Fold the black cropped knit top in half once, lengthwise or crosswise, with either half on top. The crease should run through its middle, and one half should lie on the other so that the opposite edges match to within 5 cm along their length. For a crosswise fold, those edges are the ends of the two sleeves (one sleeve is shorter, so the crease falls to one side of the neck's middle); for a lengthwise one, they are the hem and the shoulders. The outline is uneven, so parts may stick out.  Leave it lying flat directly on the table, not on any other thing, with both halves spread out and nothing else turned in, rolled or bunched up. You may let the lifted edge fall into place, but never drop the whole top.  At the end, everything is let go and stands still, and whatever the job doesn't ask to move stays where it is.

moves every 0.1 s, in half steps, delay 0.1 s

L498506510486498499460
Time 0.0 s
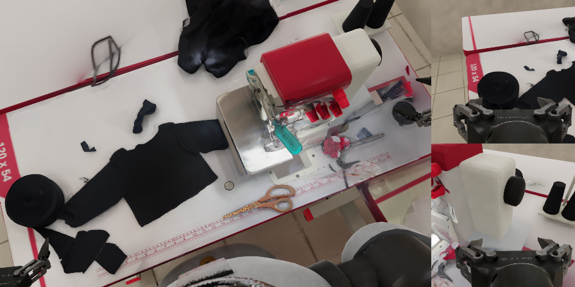C570 R612709357438558553565500576102e631658234 L395710274492560580600500510102e444659136

L496512520472496496460
L503508533464492495460e225340520
L511526525454488495460e198310580
L516538522448480494469e224344644
L522544521445474491481e257388692
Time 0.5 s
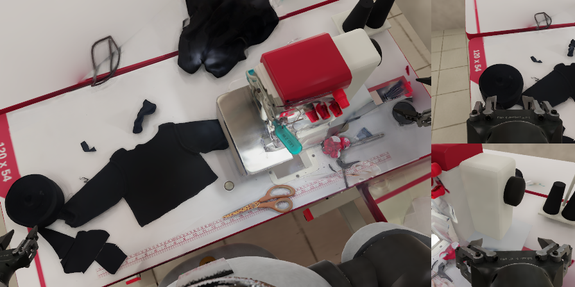C570 R612709357438558553565500576102e631658234 L394713280490577564598498519043e407641143

L527552516445468489494e296410720
L526556511446462487500e334414738
L522560504450456486500e375416734
L517558506458452487500e420426712
L509552508471454490500e459446663
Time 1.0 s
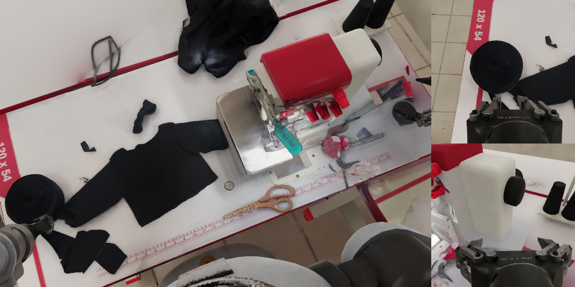C570 R612709357438558553565500576102e631658234 L401724283488595529588496547031e370622184

L501548506481456492500
L500548502487454493500
L500548502491452494500
L499538504496462497500
L497528504498472500500
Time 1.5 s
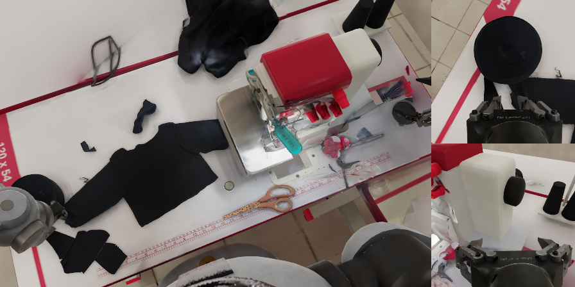C570 R612709357438558553565500576102e631658234 L403736284488599510561499579031e365615212

L500514500498486500500
L497504504e498512498
Le500510492
hold
hold
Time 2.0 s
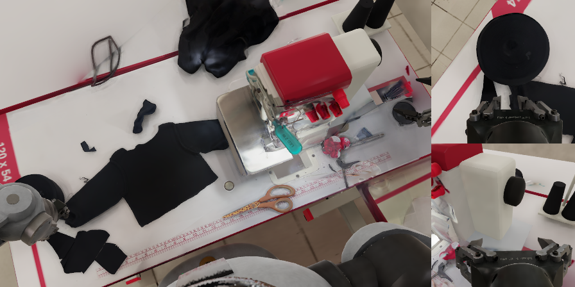C570 R612709357438558553565500576102e631658234 L403738284488599508554499584031e365617216

hold
L498504502
L499510504
L501512506502498500500
L501510506
L502512502
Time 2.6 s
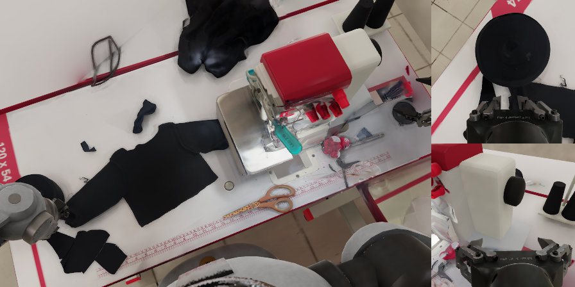C570 R612709357438558553565500576102e631658234 L403740285488599509553499585031e365617217

L500514500
L500512498
L500512500
L500514500
L500514500
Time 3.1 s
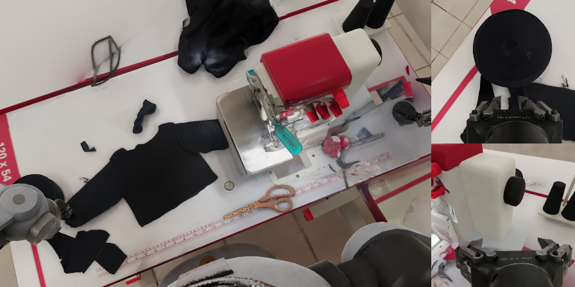C570 R612709357438558553565500576102e631658234 L403743285488599509553499585031e365618218

L500514500
L500500500
L500500500
L500500500
hold
L500500498500500500470
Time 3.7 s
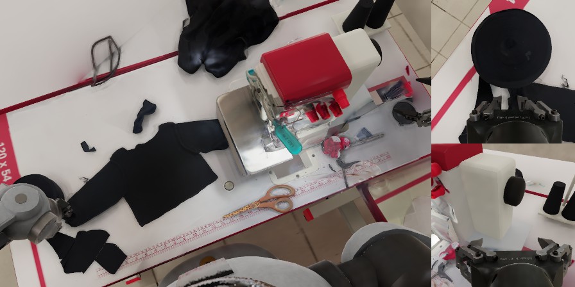C570 R612709357438558553565500576102e631658234 L403743286487599509553499585030e365618219

L500500498500500500470
L501502496500500500480
L502502498500500500492
L502502498500500500492
L502500498500500500492
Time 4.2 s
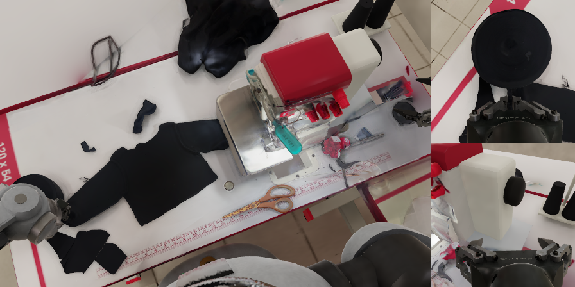C570 R612709357438558553565500576102e631658234 L403743286487599510553499585009e365618219

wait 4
L504480499500500502492
L507458497501502504492
L513430507504502509492
L516416511508502512492
L531398520511506515492
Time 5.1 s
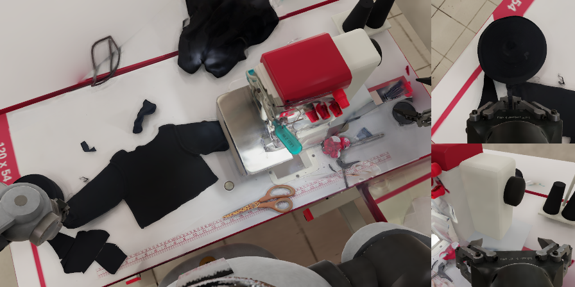C570 R612709357438558553565500576102e631658234 L404734285482598510553501585009e365616218

L539388520511510515492
L550386524513514515492e503476525
L554390525515514515492e507470538
L565396531514518513493
L570400537514522513493
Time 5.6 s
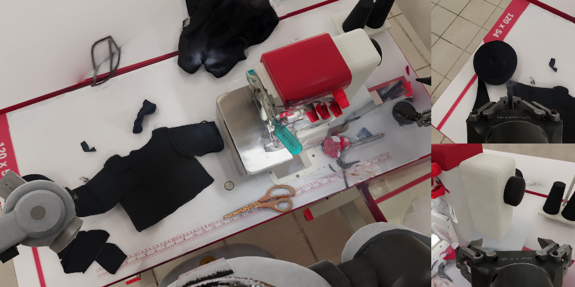C570 R612709357438558553565500576102e631658234 L414708290471593521560501580009e366609224

L576412548514524511493
L583424552510526510493
L588440561511530504493e545440582
L592450568515534499493e539452561
L594468570513534495493
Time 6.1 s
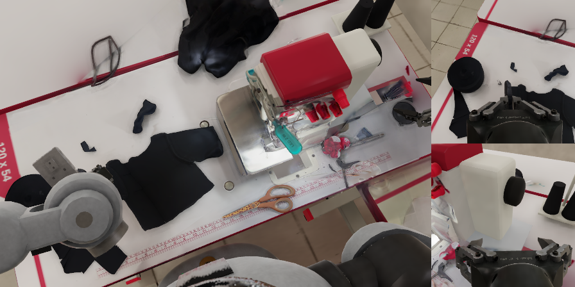C570 R612709357438558553565500576102e631658234 L435689302472588537577498563009e375596246

L598482571512534492493
L598500569508532489493
L598512569505532487492
L594528568501530486492
L590538569499528485492e515562548
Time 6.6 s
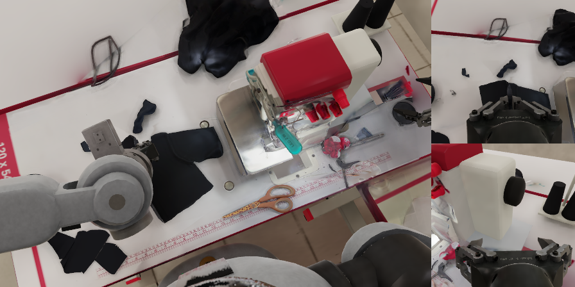C570 R612709357438558553565500576102e631658234 L461688318494587549592486536009e382597259

L583552564495524485492e514580550
L580562561491522484493
L572574557489520485492
L564582558489518485493
L553594551486514487493e531566539
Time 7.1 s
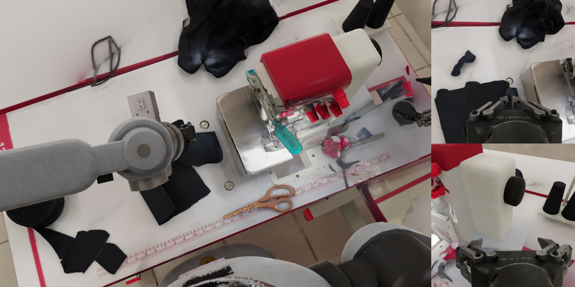C570 R612709357438558553565500576102e631658234 L484704332517589542596474515008e388612271

L543600548484510489493e537564538
L535594540486506491493
L523584535487504493493
L513574525489502496493
L506566522490500498493e532512525
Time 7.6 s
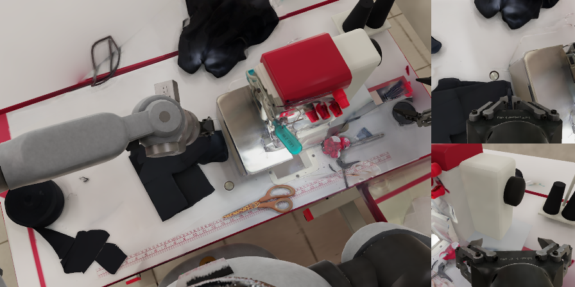C570 R612709357438558553565500576102e631658234 L496726340530591528594467509009e396625280

L501546515492500498492e527498520
L498530512
L494514511
L495508505
L495502505
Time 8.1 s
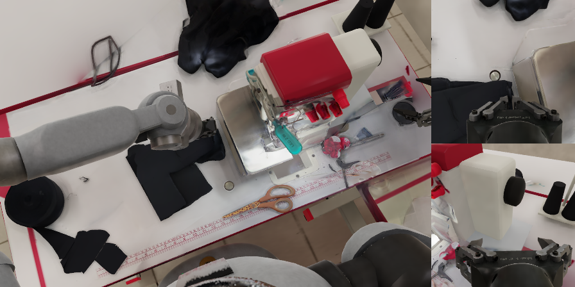C570 R612709357438558553565500576102e631658234 L497735342531592524593466510009e400627283

L497502504
L497502504
L497502504
L497500504
hold
L498498500500500500518
L498496500500500500518
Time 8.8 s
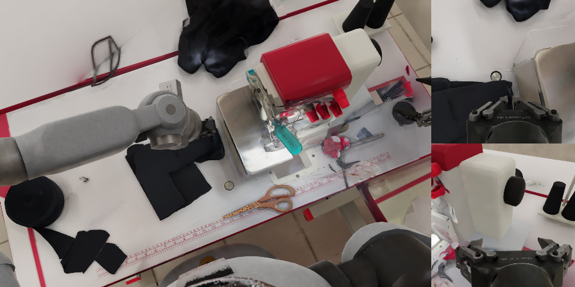C570 R612709357438558553565500576102e631658234 L497735342531592524593466511010e400627283

L496490497498500500515
L495484495500500500505
L491464486
L489448473e477460483
L486434456e465454472
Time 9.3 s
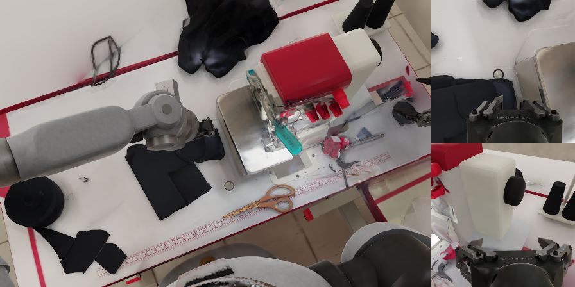C570 R612709357438558553565500576102e631658234 L495731340530592524594467511025e398624281

L481430441
L484432425
L487434422
L493452431
L497464446e472502468
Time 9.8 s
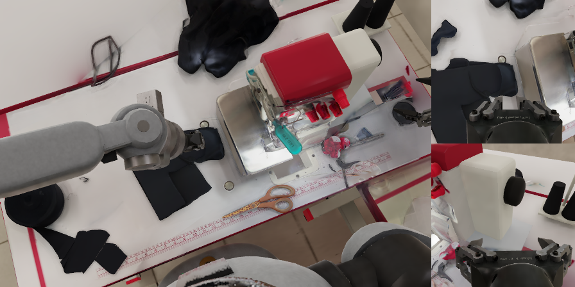C570 R612709357438558553565500576102e631658234 L489716325530592524594467511025e388615272

L500480471e483510482
L504492489
L505496497
L502496498
L502496498
L502496498
hold
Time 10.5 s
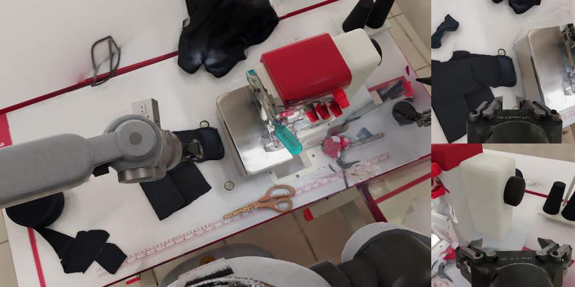C570 R612709357438558553565500576102e631658234 L489713320530592524594466511025e385615269

hold
hold
hold
hold
hold
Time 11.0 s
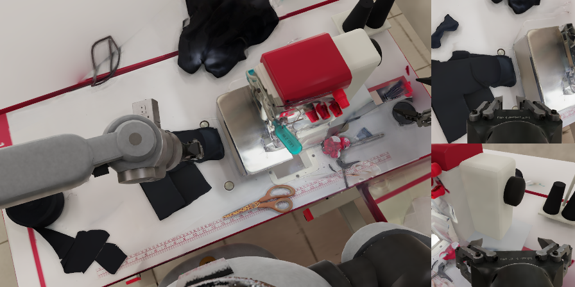C570 R612709357438558553565500576102e631658234 L489713320531592524594466511025e385615269

hold
hold
hold
hold
hold
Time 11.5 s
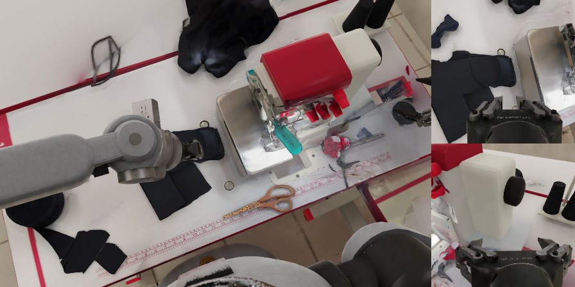C570 R612709357438558553565500576102e631658234 L489712320531592524594466511025e385615269

hold
hold
hold
hold
hold
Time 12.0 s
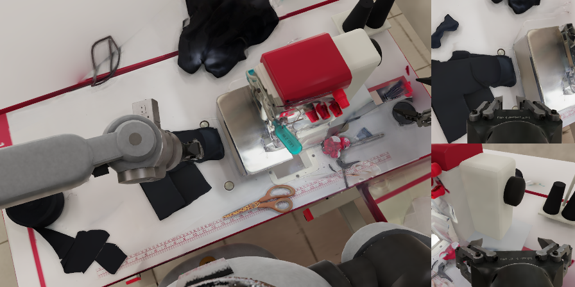C570 R612709357438558553565500576102e631658234 L489712320531592524594466511025e385615269

done
